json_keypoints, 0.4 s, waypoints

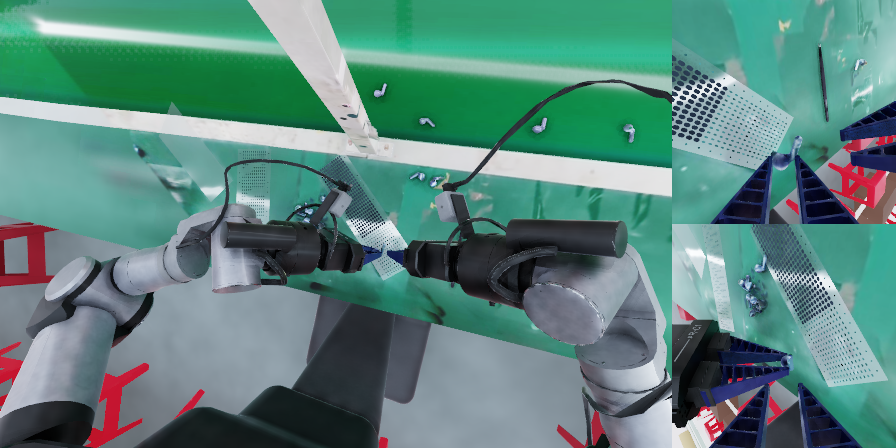R 294 -68 128, -8 71 -70, 11 -69 -71, 26. L 280 -25 90, 9 -65 -75, -12 -76 64, 21. Camera 365 -74 686, -8 23 -97, 21 -95 -24
{"right": {"points": [302.9, -153.2, 211.5, 291.2, -52.0, 144.0, 296.1, -83.8, 111.2]}, "left": {"points": [269.4, 53.5, 180.0, 277.4, -40.3, 102.7, 282.5, -9.1, 76.3]}}

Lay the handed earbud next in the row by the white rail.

{"right": {"points": [303.2, -153.6, 211.0, 291.4, -52.2, 143.8, 296.3, -84.1, 110.8]}, "left": {"points": [265.6, 55.1, 175.3, 276.5, -35.4, 96.7, 278.4, -21.0, 82.9]}}
